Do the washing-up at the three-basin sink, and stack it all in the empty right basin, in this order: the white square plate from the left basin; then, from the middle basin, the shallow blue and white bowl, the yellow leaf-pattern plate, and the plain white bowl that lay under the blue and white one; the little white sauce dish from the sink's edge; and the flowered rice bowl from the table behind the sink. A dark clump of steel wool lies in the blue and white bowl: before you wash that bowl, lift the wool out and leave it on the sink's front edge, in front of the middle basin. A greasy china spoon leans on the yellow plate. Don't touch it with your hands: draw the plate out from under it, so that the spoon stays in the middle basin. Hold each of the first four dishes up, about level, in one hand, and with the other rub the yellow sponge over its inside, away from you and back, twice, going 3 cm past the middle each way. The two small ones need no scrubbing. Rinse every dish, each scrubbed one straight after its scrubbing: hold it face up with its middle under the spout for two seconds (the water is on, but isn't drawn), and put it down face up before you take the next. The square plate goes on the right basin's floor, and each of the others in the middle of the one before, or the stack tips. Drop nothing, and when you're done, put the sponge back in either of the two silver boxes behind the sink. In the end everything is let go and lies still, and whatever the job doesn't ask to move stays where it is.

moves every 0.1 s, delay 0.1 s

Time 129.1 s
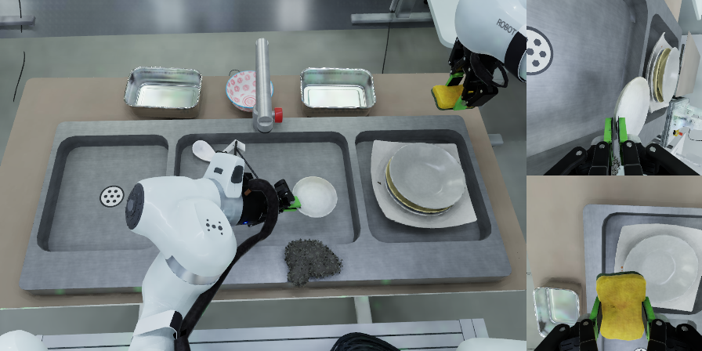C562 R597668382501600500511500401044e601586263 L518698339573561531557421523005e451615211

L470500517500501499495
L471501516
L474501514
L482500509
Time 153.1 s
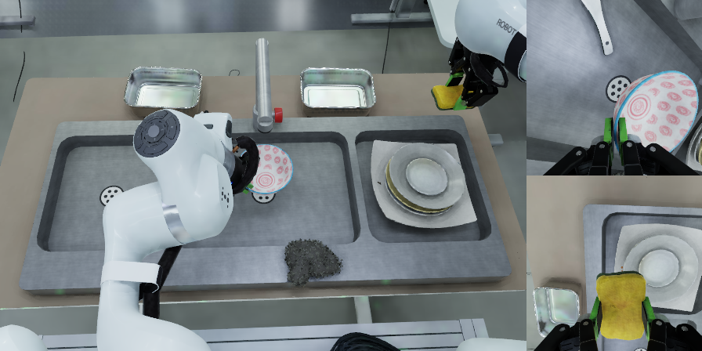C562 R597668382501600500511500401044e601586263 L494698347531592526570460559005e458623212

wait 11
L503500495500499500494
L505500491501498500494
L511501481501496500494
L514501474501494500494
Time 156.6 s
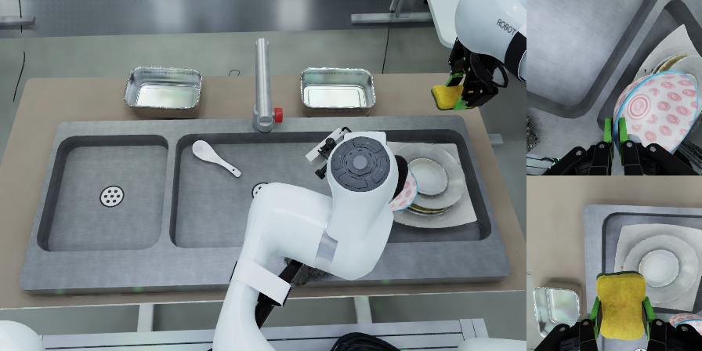C562 R597668382501600500511500401044e601586263 L556690335528592529569460561005e469637219

L533501515500502501494
L533504515
L531506518499501501494
L531508519500502501494
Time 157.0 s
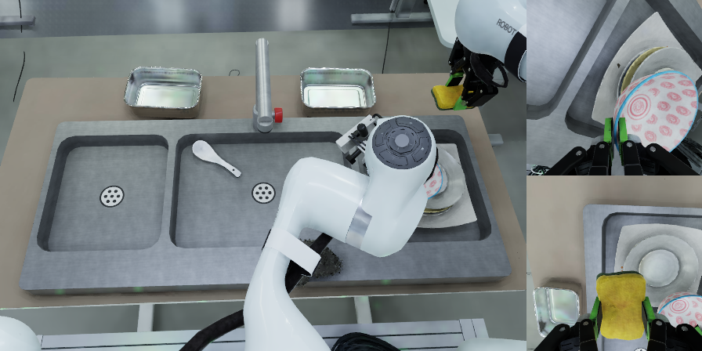C562 R597668382501600500511500401044e601586263 L568690342528592528570461559005e473640232

L531510518
L531509518500502501494
L526512514
L520514511
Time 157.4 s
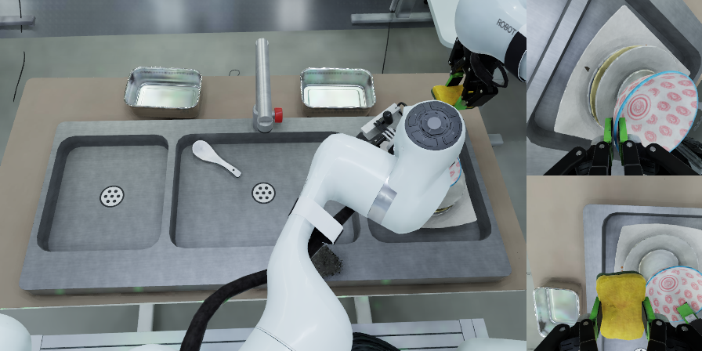C562 R597668382501600500511500401044e601586263 L580693349527592527573461557005e476645247

L510517505
L506517499
L502513498
L501510499
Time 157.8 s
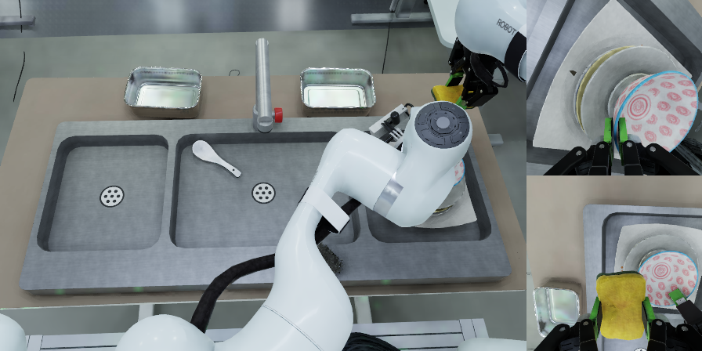C562 R597668382501600500511500401044e601586263 L584698352527592527573462557005e477649255

L500507500
L500505499
L501504499500500499516
L500503499500500500516
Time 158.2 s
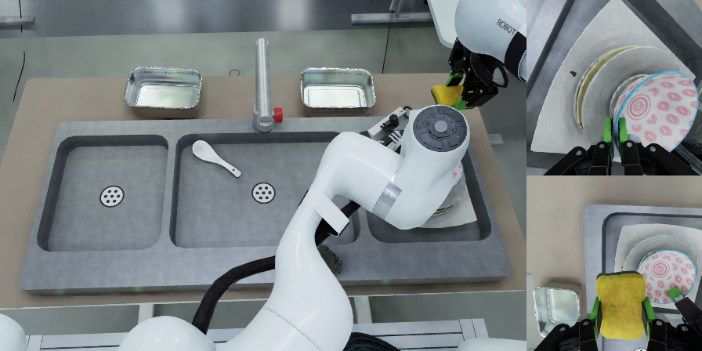C562 R597668382501600500511500401044e601586263 L584700352527592527573462557005e477649254

L500503499500500500516
L499503498499500500508
L499502498
L498500497
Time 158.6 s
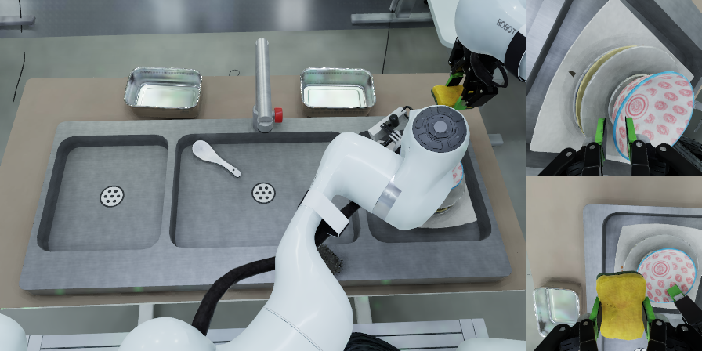C562 R597668382501600500511500401044e601586263 L584699352528592527573461557022e477649254

L496497495
L495494493
L492490491
L490488490
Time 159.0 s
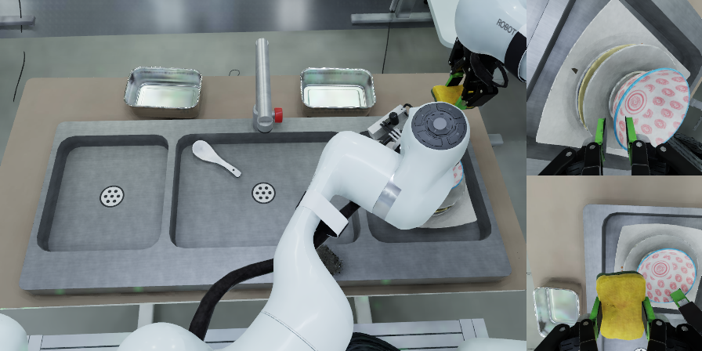C562 R597668382501600500511500401044e601586263 L583696350528592527573461557022e477647251

L485486485
L481485480
L476488475
L473490474
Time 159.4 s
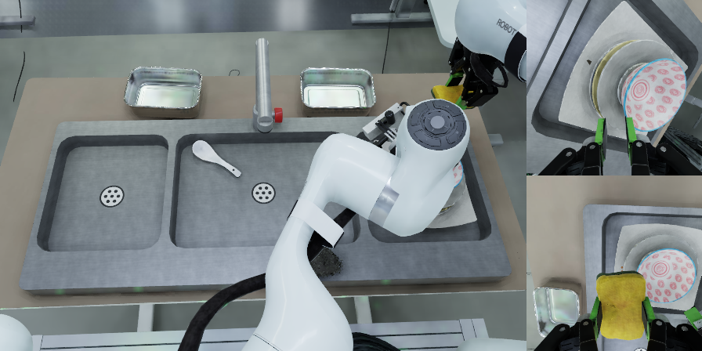C562 R597668382501600500511500401044e601586263 L577688344528592527573461557022e475642243

L482498485
L483499487
L480500486
L473497479
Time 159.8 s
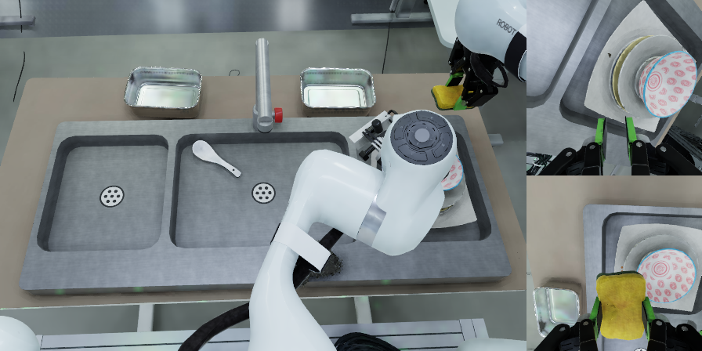C562 R597668382501600500511500401044e601586263 L570685338528592527573462557022e473638231

L476496477
L482499486
L487501492
L489500493
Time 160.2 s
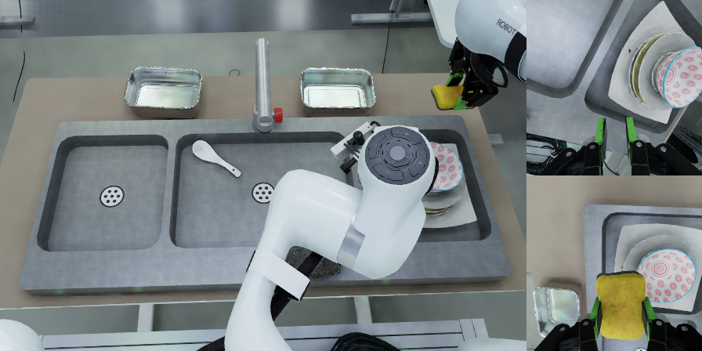C562 R597668382501600500511500401044e601586263 L562683331528592527573461557022e468635220

L490500490
L491501491
L493502494
L495502496
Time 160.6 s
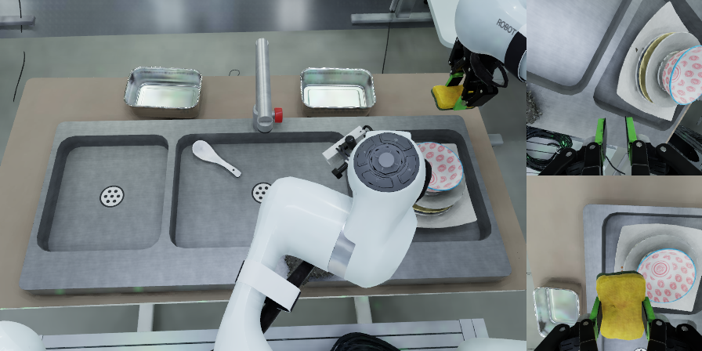C562 R597668382501600500511500401044e601586263 L558682328528592527573462557022e467634216

L495501496
L494501494
L493501494
L495502496
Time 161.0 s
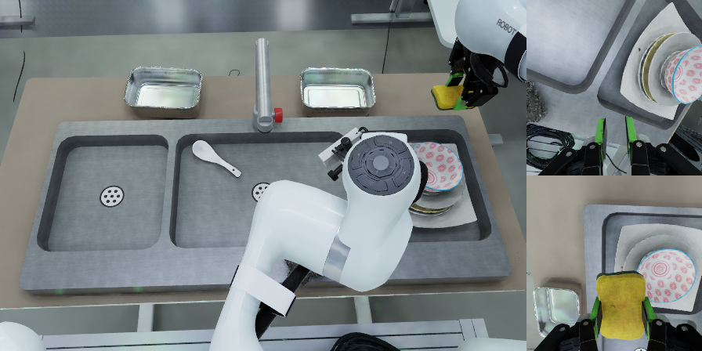C562 R597668382501600500511500401044e601586263 L556681326528592527573461557022e466633215

L498502498
L499503499
L500503499
L500503499
L500503499
L500503499
L500503499
L499502499
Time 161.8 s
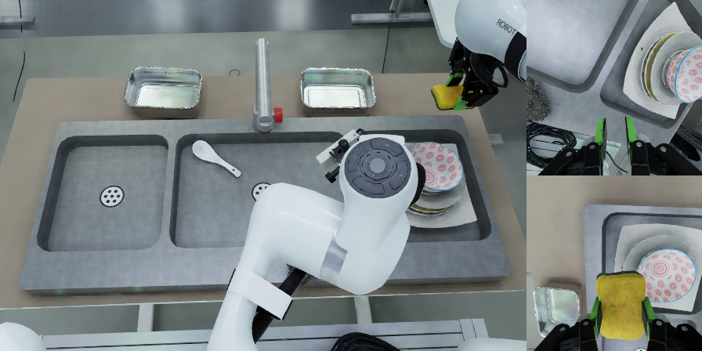C562 R597668382501600500511500401044e601586263 L556682326528592527573462557022e465633213

hold
hold
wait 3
R497502503500498500490
R494504507500495500490
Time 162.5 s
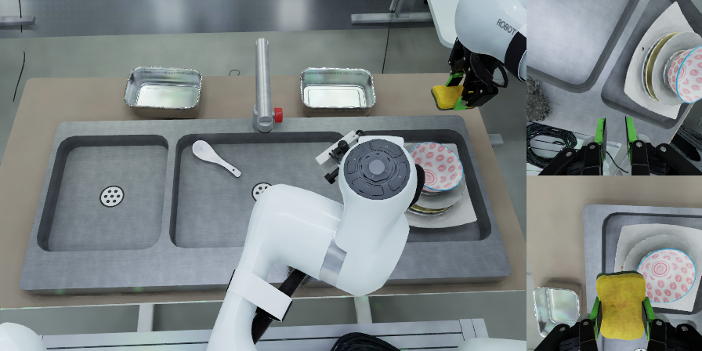C562 R597668382501600500512500401044e601586263 L555682325528592527573462557022e465633213

R487508516500490500490
R483511522500487500490
R480513525501485500490
R480513525501484500490
